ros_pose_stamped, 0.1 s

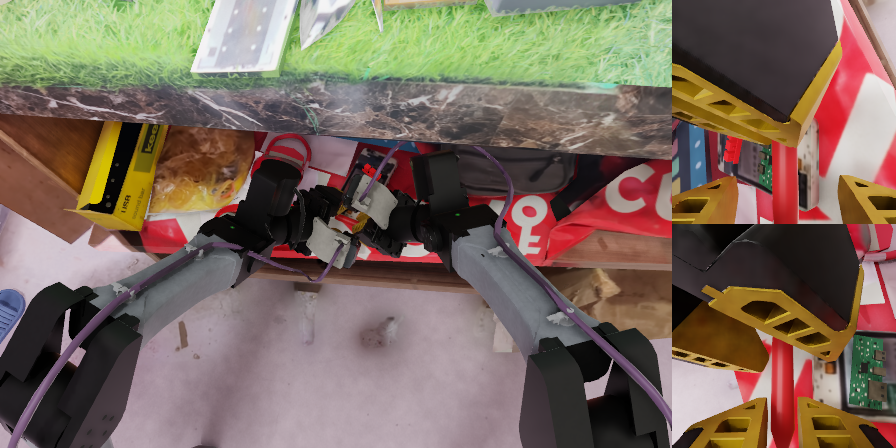R 429 -38 72, 22 67 -71, 95 -32 0, 11. L 440 -3 63, 41 -66 -63, -68 24 -69, 48. Camera 155 -20 760, 37 3 -93, 8 -100 0
right_pose: {position: {x: 0.4293, y: -0.0384, z: 0.0718}, orientation: {x: -0.750, y: -0.540, z: -0.308, w: 0.224}}
right_gripper: {position: 0.0110}
left_pose: {position: {x: 0.4405, y: -0.0030, z: 0.0635}, orientation: {x: -0.443, y: 0.786, z: -0.432, w: 0.018}}
left_gripper: {position: 0.0479}

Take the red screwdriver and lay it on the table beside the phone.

right_gripper: {position: 0.0000}
left_pose: {position: {x: 0.4427, y: -0.0027, z: 0.0645}, orientation: {x: -0.444, y: 0.783, z: -0.434, w: 0.020}}
left_gripper: {position: 0.0480}
